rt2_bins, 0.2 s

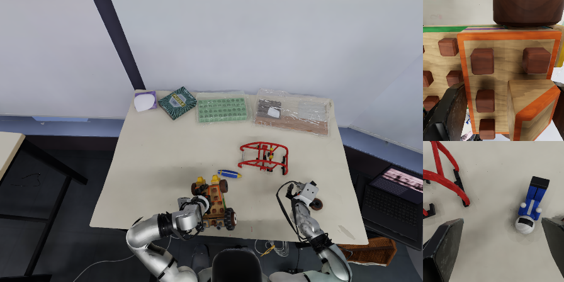R 350 -299 105, 74 -33 -58, -47 -88 -11, 71. L 297 85 171, 60 -24 -76, 80 24 55, 63. Camera 71 60 1021, 48 2 -88, 4 -100 0

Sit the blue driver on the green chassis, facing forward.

0 138 110 122 122 131 91 32 128 128 128 128 128 128 97
